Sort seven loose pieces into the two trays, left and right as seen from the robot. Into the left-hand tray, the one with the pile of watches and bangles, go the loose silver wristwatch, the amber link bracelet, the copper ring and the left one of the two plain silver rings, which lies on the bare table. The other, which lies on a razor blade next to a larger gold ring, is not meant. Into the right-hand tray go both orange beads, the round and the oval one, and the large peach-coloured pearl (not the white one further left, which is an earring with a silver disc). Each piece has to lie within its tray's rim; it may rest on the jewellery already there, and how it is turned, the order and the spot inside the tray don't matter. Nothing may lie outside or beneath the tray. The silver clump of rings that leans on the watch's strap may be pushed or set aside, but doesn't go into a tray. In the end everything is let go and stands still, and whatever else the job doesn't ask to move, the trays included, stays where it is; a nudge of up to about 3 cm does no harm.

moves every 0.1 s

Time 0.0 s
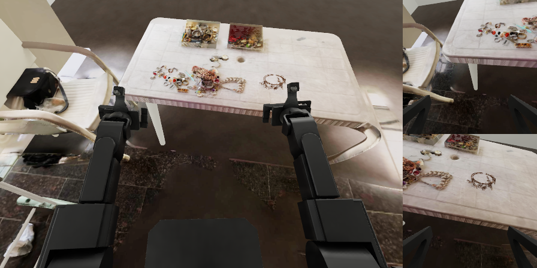C560 R573624352507550586599486501099e581604234 L437628347489553584599514504099e435604229

B505500495
R503500499 B510501495
R503500499 B515501493
R503500499 B519501493
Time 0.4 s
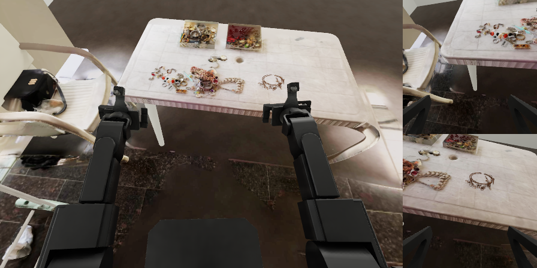C560 R569625352507550586599486500099e577604233 L434628348489553584599514503099e431604230

R502501499 B520501493
R502501499 B521501492
R502501499 B520502493
R502500499 B520502493
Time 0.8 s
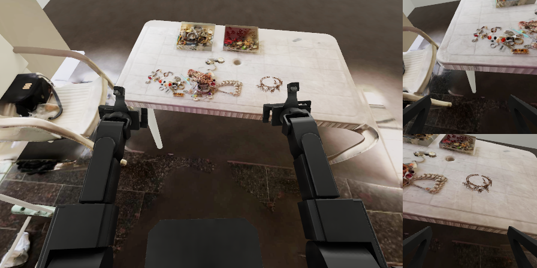C562 R574630350508550586599486499099e581610232 L439633347490553584599514503099e435609229

R502500500 B520502493
B520502493
B521502492
B521502492
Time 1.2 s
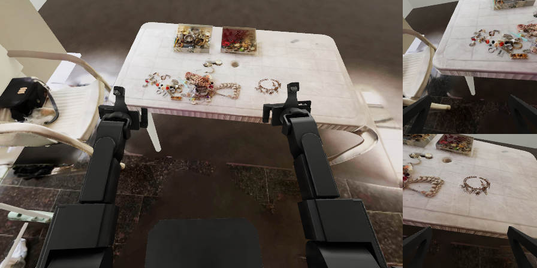C560 R572626354508550586599486500099e579606236 L437630351490553584599514503099e433606233

B521502493
B521502493
B521502493
B520502493
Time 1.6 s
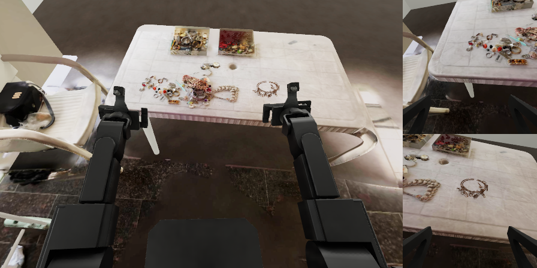C560 R572626354508550586599486500099e579606236 L437630351490553584599514503099e433606233

B520502493
B520502492
B520502492
B521502493
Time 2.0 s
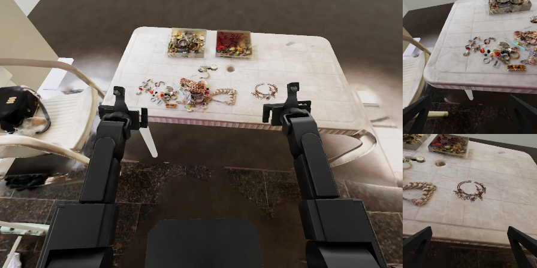C560 R574626356508550586599486500099e581606237 L438630352490553584599514503099e435606234

B521502493
B521502493
B521501493
B521501492
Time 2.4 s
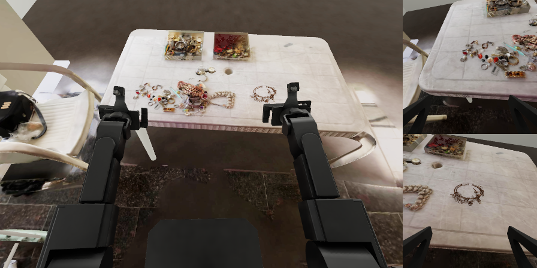C560 R574628353509550586599486498099e580608234 L439632351491553584599514502099e434608234

B520501493
B520501493
B520501492
B520501493
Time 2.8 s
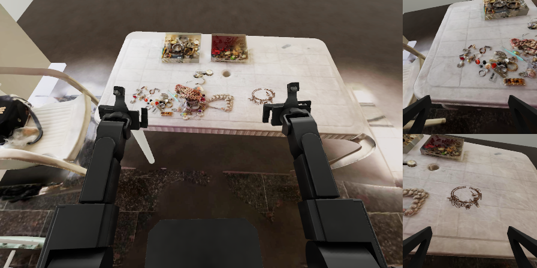C560 R575627354507550586599486500099e583607235 L440630349489553584599514504099e437607231

B521501493
B521501493
B521500492
B521500493
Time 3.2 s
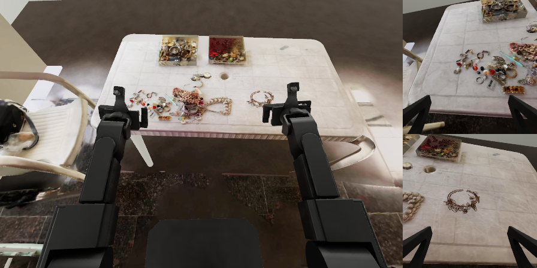C560 R575628356507550586599486500099e583608237 L440632351489553584599514504099e437608233

B521500493
B521500492
B521501493
B521501493
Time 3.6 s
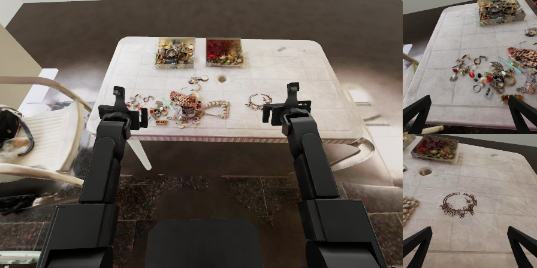C561 R576631351508550586599486499099e582610233 L440634349490553584599514502099e436610231

B520501493
B520500493
B520500492
B520500492
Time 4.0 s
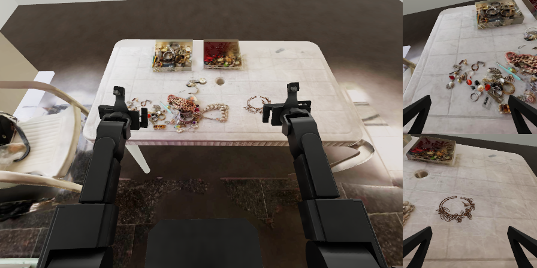C560 R573628354507550586599486500099e581608235 L438632349489553584599514504099e435608231

B521500492
B521500493
B521500493
B521501493
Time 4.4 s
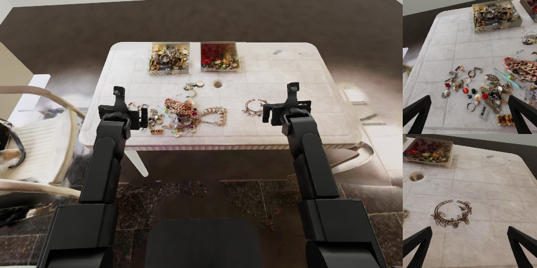C560 R572626355507550586599486501099e580606236 L436630350489553584599514504099e434606232

B521501493
B521501493
B521500493
B521500492
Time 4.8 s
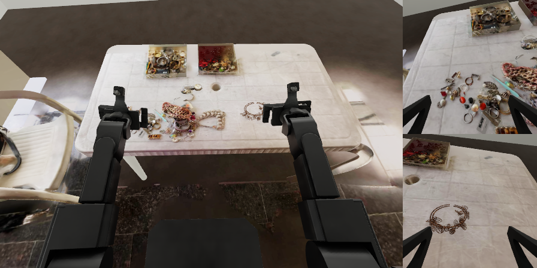C560 R571625355507550586599486500099e579605237 L436628351489553584599514504099e433605233

B520500492
B520500493
B520501493
B521501493
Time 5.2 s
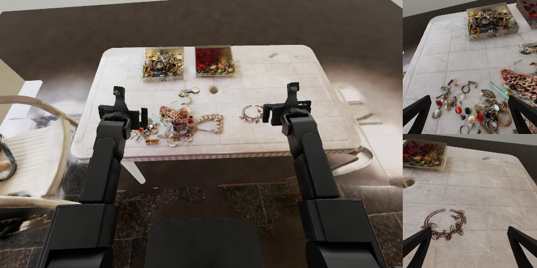C560 R572626353507550586599486500099e580606235 L437630349489553584599514504099e434606231

B521501493
B521500493
B521500492
B521500492
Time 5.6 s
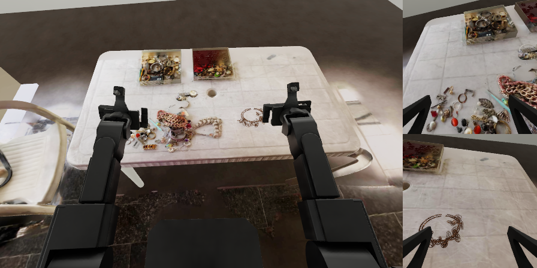C561 R569629352507550586599486501099e578609234 L434633347489553584599514504099e432609229

B521500492
B521501493
B521501493
B520501493
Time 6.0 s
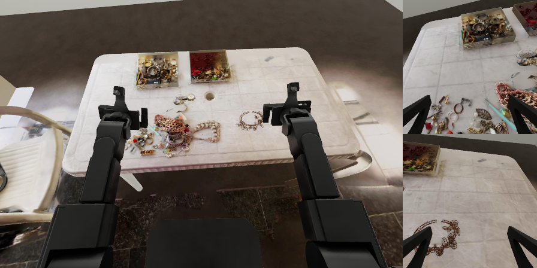C561 R572626352508550586599485499099e578606233 L436629349490553584599514503099e432606231

B520501493
B520500493
B521500493
B521500493
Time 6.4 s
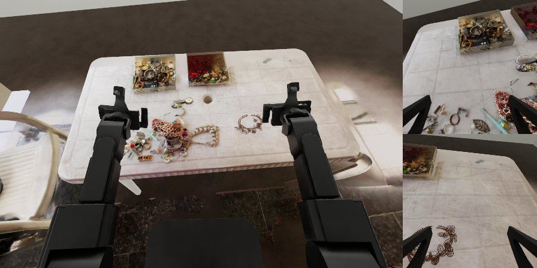C560 R572625353507550586599485500099e579605235 L436629350489553584599514503099e433605232

B521500492
B521501492
B521501492
B521501493
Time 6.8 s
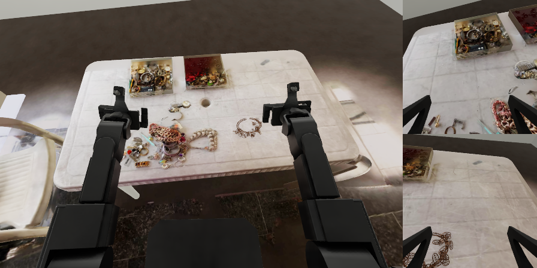C560 R573626354508550586599485500099e581606236 L438629351490553584599514503099e435606233

B521501493
B521500493
B521500493
B520500492
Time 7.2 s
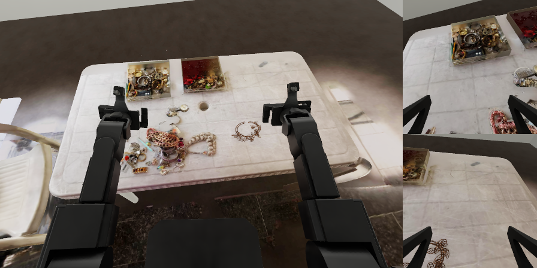C560 R571627356507550586599485500099e579607237 L436631352489553584599514504099e433607234

B520501493
B520501492
B521501492
B521501492
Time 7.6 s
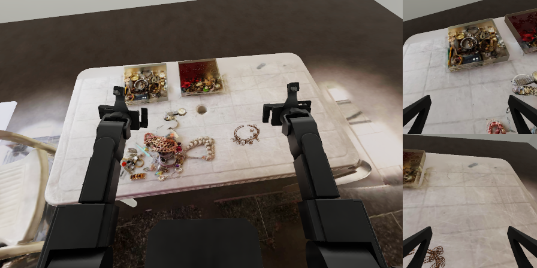C559 R573624356507550586599485500099e582604238 L438628351489553584599514504099e436604234

B521500493
B521500493
B521500493
B521501493
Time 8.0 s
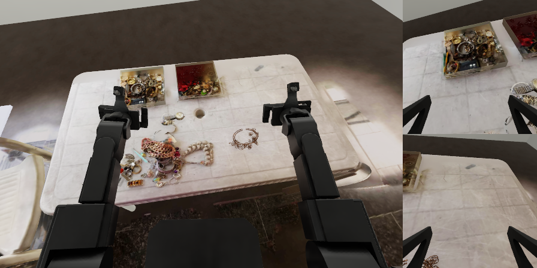C560 R572624354508550586599485499099e579604236 L437628351490553584599514503099e433604233

B521501493
B521501493
B521501493
B521500492
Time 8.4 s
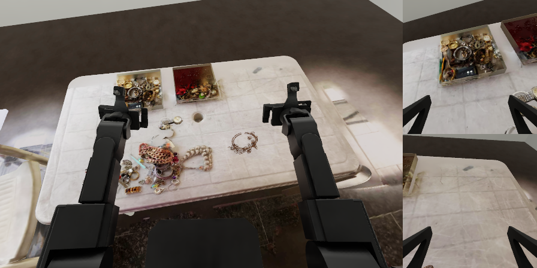C560 R573628354508550586599485499099e580607236 L437631351490553584599514503099e434607233

B521500492
B520500492
B520501493
B520501493
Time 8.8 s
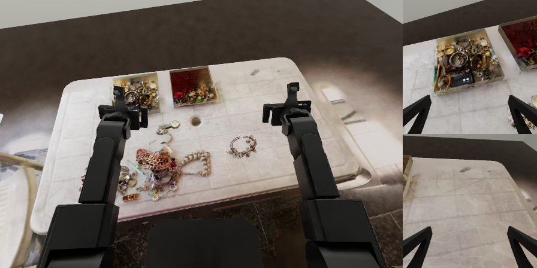C560 R574625356508550586599485499099e580605237 L438628354490553584599514502099e434605236

B521501493
B521501493
B521501493
B521501493
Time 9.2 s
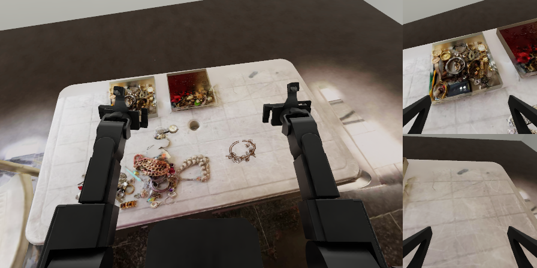C560 R572624352508550586599485499099e579604233 L437628349490553584599514503099e433604231

B521501493
B521500493
B521500493
B521500492
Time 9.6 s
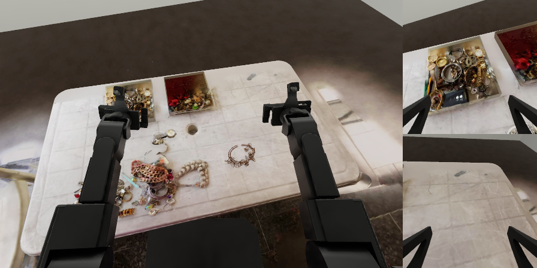C560 R573625355507550586599485500099e581604237 L438628351489553584599514504099e435604233

B521501492
B520501492
B520501493
B520501493
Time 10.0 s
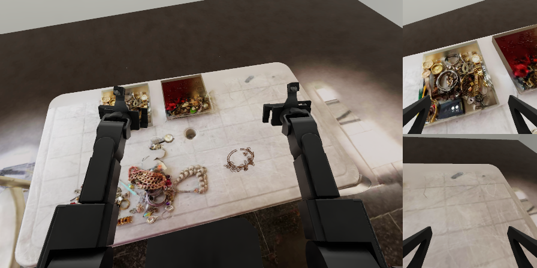C560 R571627355509550586599485498099e576607237 L435631354491553584599514501099e430607237

B521501493
B521501493
B521500493
B516500495
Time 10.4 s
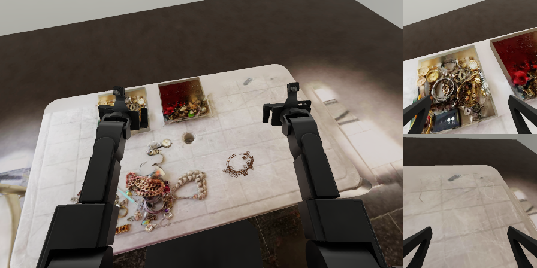C560 R574631356509550586599485498099e580611237 L439635354491553584599514502099e434611236

B511500497
B506500498
hold
hold
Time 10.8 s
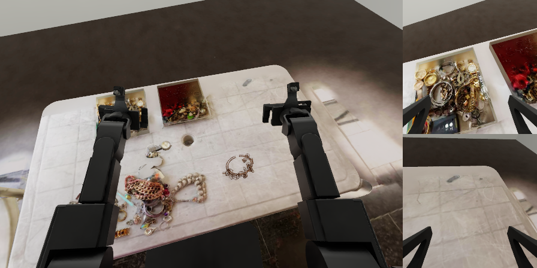C559 R576626355508550586599485499099e583605237 L440629352490553584599514503099e437605234

hold
hold
L498501485495500499460
L495502470491499498460
L493498462491499498460
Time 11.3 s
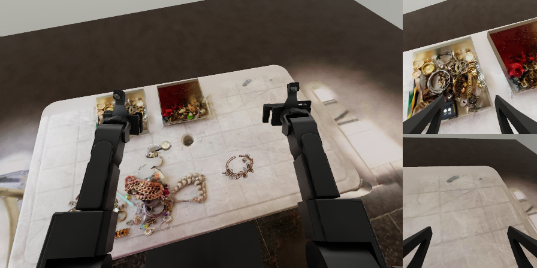C559 R576626355508550586599485499099e583605237 L441631347491560580599512502065e437606231

L491495476495499500470
L490491479496499501486
L492494472492499499500
L490495463491499499500
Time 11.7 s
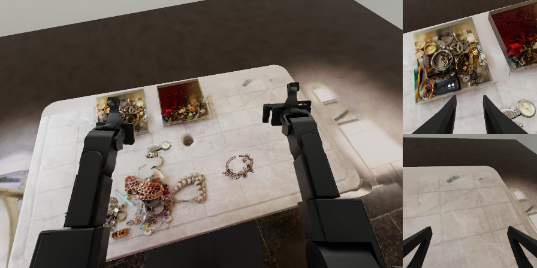C559 R576626355508550586599485499099e583605237 L439631333492571570599510501034e435605223

L491496476495499500500
L492494478496499500500
L493495472492499499500
L490496463491498499500
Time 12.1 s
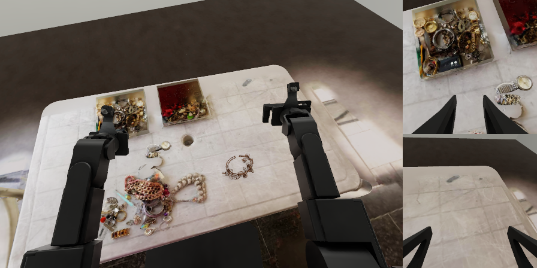C559 R576626355508550586599485499099e583605237 L438632324492578562600509501034e433605217

L491496476495499500500
L493495478495499499500
L492496471492499499500
L489496463491499500500
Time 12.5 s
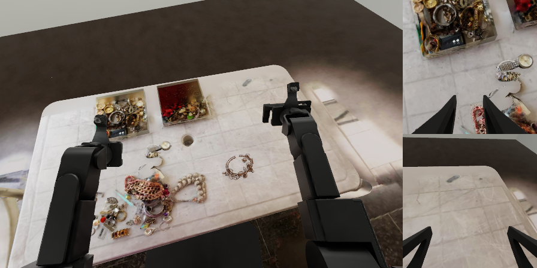C559 R576626355508550586599485499099e583605237 L436632310493586550600506502034e432603209

L492497475494499500500
L492495478495499500500
L493496472492499499500
L490497463490499500500
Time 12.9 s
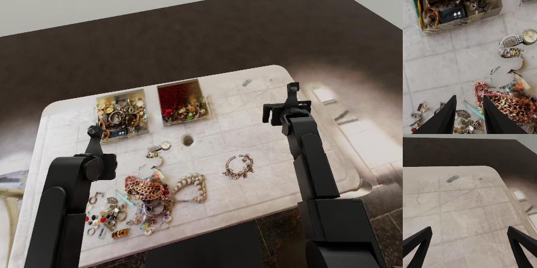C559 R576626355508550586599485499099e583605237 L434633299495592539600505502034e430601202

L492497476494499500500
L493495479495499500500e485490487
L492496471492499499500e482487484
L490498462490501500500
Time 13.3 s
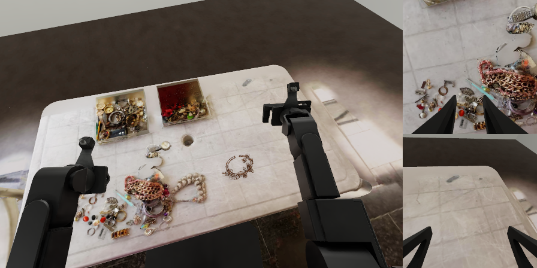C559 R576626355508550586599485499099e583605237 L431633287496596527600503503034e425597196

L496499476494500499500
L495497479495499500500
L494496472492499499500e478483486
L492497465490499499500e472477483
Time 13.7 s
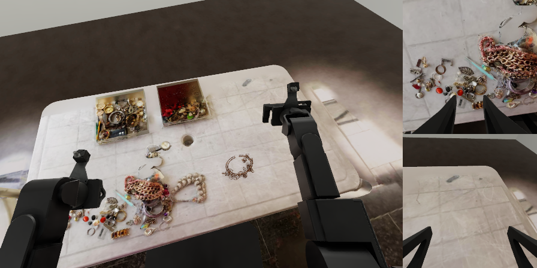C559 R576626355508550586599485499099e583605237 L430633276498599516600501506034e422593190

L491498475493502502500
L499498483496501500500
L502499482495500498500e482485494
L500499480495500498500e475481495
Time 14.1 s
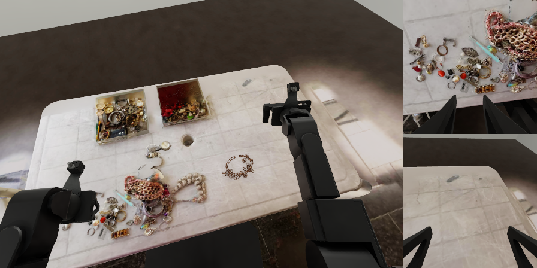C559 R576626355508550586599485499099e583605237 L429633268500600507600500507034e415587186

L495498484495503502500
L499497489497501500500
L503499491498501499500e482486502
L502499490498501499500e476482504
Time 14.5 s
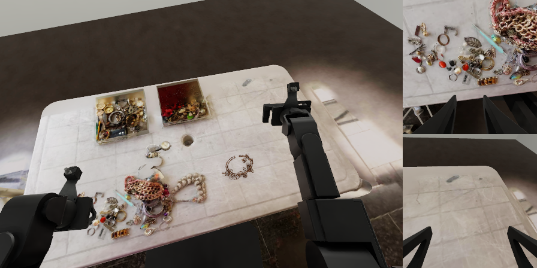C559 R576626355508550586599485499099e583605237 L428633264501600504600499508034e409583186

L498498490497503501500
L500498492498501500500
L504499491498501498500e482486505
L504499493e482487506
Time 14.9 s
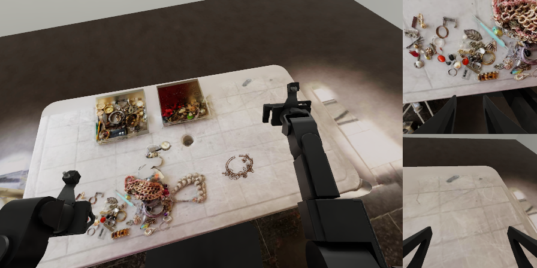C559 R576626355508550586599485499099e583605237 L428633261502600501600498509034e403578186

L498497496498504502500
L501498500
L503499500
L503499500
L503499501
L503499501
L503499500
L503499500
L503499500
L503500500
L503500500
